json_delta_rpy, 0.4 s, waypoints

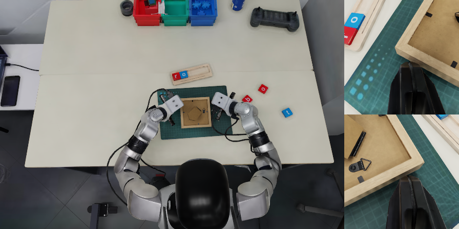R 380 -92 37, 45 63 -63, 88 -42 21, 0. L 374 48 36, 52 -58 -63, -83 -51 -21, 0. Camera 19 59 1006, 31 1 -95, -2 -100 -2

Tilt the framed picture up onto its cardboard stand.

{"right": {"position": {"x": -19.4, "y": 12.4, "z": 36.6}, "rotation": {"roll": 1.7, "pitch": -20.4, "yaw": 2.3}}, "left": {"position": {"x": -19.3, "y": -11.9, "z": 37.0}, "rotation": {"roll": -0.1, "pitch": -20.7, "yaw": -2.6}}}
